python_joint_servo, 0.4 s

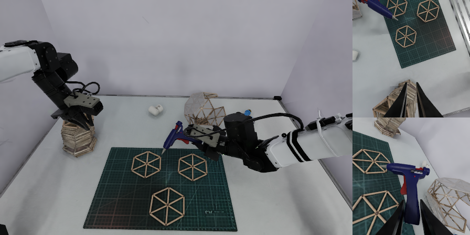R joints 40 106 49 30 -7 -40, 361 -67 101, 59 66 -46, 78 -33 53, 30. L joints -7 110 102 -84 25 103, 343 286 175, -8 -41 -91, -94 32 -6, 18. Camera -86 4 589, 76 0 -65, 2 -100 2
right.servo_j([0.705, 1.853, 0.858, 0.524, -0.129, -0.700])
right.gripper.move(0.030)
left.servo_j([-0.123, 1.920, 1.778, -1.461, 0.443, 1.800])
left.gripper.move(0.018)

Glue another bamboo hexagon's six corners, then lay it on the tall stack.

right.gripper.move(0.000)
left.servo_j([-0.313, 1.814, 1.577, -1.244, 0.411, 1.646])
left.gripper.move(0.019)
